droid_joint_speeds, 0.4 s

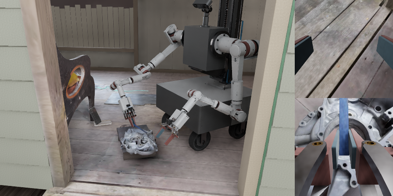R joints 144 -87 -124 -42 66 82 -80, 605 -10 222, -8 62 -78, 99 13 0, 11. L joints -87 -86 104 -122 10 73 -17, 642 408 313, 73 3 -68, 4 -100 0, 78. Torso joints 20. Base. Camera 1274 1454 1000, -44 -83 -34, -88 47 0

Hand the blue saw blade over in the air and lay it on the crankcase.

[0.00, 0.00, 0.00, 0.00, 0.00, 0.00, 0.00, 1.00, 0.00, 0.00, 0.00, 0.00, 0.00, 0.00, 0.00, 0.00, 0.000, 0.044, -0.020, 0.048]
